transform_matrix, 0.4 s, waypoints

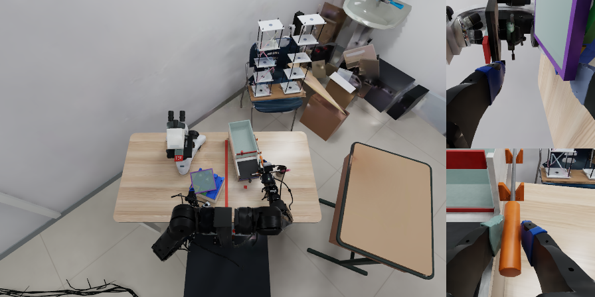R 408 -203 125, 97 17 -18, 17 -99 1, 14. L 222 186 127, 99 5 -14, -14 -1 -99, 56. Camera -167 -11 1354, 47 2 -88, 1 -100 -2
right matrix: 0.178 0.170 0.969 0.408 0.039 -0.985 0.166 -0.203 0.983 0.008 -0.182 0.125; gripper: 0.014
left matrix: 0.049 -0.142 0.989 0.222 -0.999 -0.013 0.047 0.186 0.007 -0.990 -0.143 0.127; gripper: 0.056

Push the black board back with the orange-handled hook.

right matrix: 0.177 0.173 0.969 0.409 0.038 -0.985 0.169 -0.202 0.983 0.007 -0.181 0.144; gripper: 0.000
left matrix: 0.052 -0.154 0.987 0.220 -0.999 -0.009 0.051 0.187 0.001 -0.988 -0.154 0.124; gripper: 0.077
